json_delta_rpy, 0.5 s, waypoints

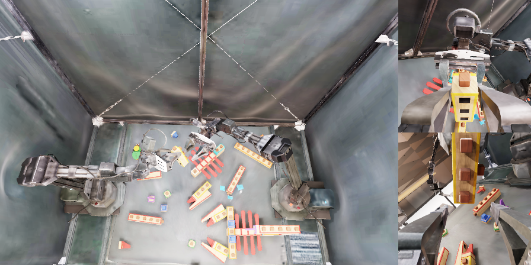R 144 48 232, -77 64 3, 54 67 -51, 54. L 132 100 299, 57 -74 -36, -52 -66 54, 31. Camera -220 17 1235, 43 -1 -90, 2 -100 2

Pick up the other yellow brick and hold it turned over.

{"right": {"position": {"x": 0.1, "y": 0.1, "z": -0.1}}, "left": {"position": {"x": 2.5, "y": -2.1, "z": -7.4}, "rotation": {"roll": 1.6, "pitch": -1.5, "yaw": 0.0}, "grip": 0.00}}
